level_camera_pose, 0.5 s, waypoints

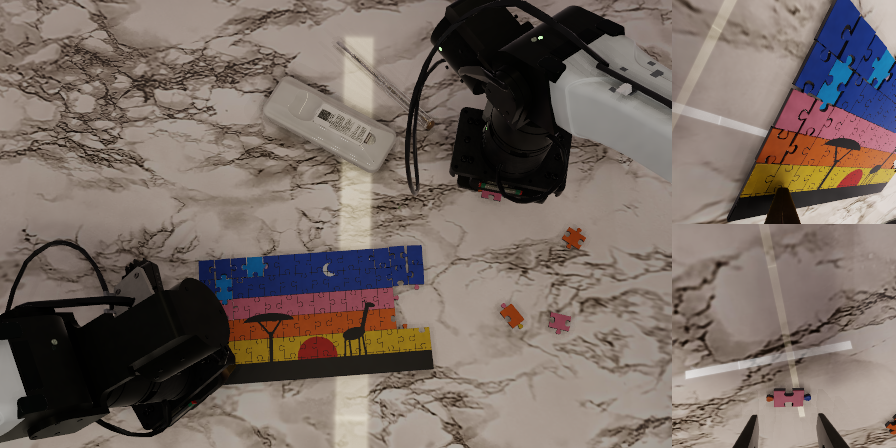R 171 830 321, 1 100 -1, 98 -1 -20, 35. L -89 843 147, 44 88 19, 72 -47 51, 0. Camera 859, 2 95 32, 100 -2 0
R543708330501600499598499480035 L478711287544588519572453551000

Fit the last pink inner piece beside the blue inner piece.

R543709331502600500598498479036 L476712286541589518573456552000
